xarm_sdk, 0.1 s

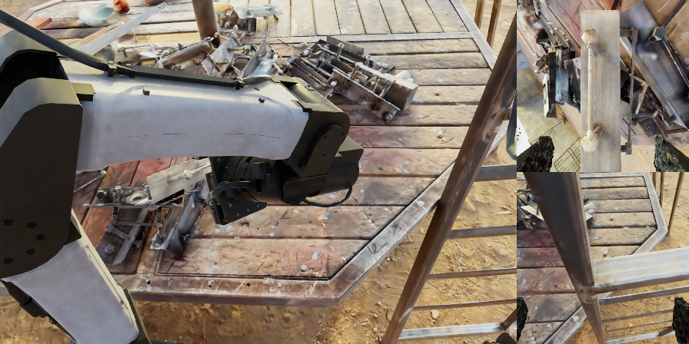R 272 -270 306, 83 2 -56, 1 -100 -2, 94. L 235 149 153, 44 68 -58, -61 -25 -76, 65. Camera -94 5 561, 64 13 -76, 12 -99 -7
right.set_servo_cartesian([271.7, -270.0, 305.8, -177.8, -56.2, -1.5])
right.set_gripper_position(850)
left.set_servo_cartesian([234.6, 149.0, 152.9, -127.6, 17.6, -46.2])
left.set_gripper_position(591)

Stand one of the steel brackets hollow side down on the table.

left.set_servo_cartesian([241.8, 156.9, 147.7, -127.8, 17.1, -46.5])
